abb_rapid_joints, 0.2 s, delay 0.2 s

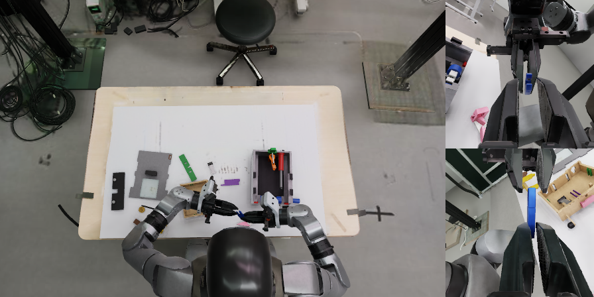R joints 0 -37 12 -20 34 37 62, 156 -38 143, 2 96 -29, 83 -18 -53, 5. L joints -29 45 -46 5 -56 13 -67, 176 -6 165, -22 -98 -4, -83 17 54, 14. Camera 65 38 1115, 31 -1 -95, -1 -100 1
T_ROB_R: MoveAbsJ [-0.2,-37.4,11.7,-20.2,34.0,37.2,61.6], vmax, fine, tool0;
T_ROB_R: g_MoveTo 4.8;
T_ROB_L: MoveAbsJ [-29.1,45.0,-45.5,4.6,-56.4,12.5,-66.9], vmax, fine, tool0;
T_ROB_L: g_MoveTo 14.0;

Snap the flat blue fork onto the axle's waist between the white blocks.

T_ROB_R: g_MoveTo 0.0;
T_ROB_L: MoveAbsJ [-28.7,46.5,-44.9,5.5,-56.9,11.9,-68.9], vmax, fine, tool0;
T_ROB_L: g_MoveTo 14.4;
